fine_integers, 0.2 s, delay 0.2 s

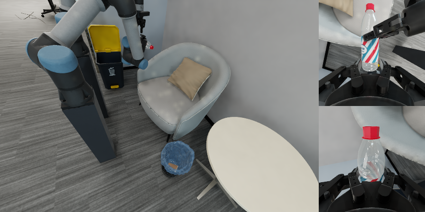R 525 287 780, 65 68 -34, -33 -16 -93, 62. L 496 352 856, -1 0 -100, -90 -43 1, 53. Camera 161 -823 1242, 33 59 -74, 92 -38 11
52498,28736,78018,-17545,8432,-4268,6249,49632,35213,85636,26479,-16750,-70,5260

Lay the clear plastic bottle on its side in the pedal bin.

52493,28733,78010,-17546,8430,-4265,2287,49843,35118,85169,26472,-16796,-107,6742
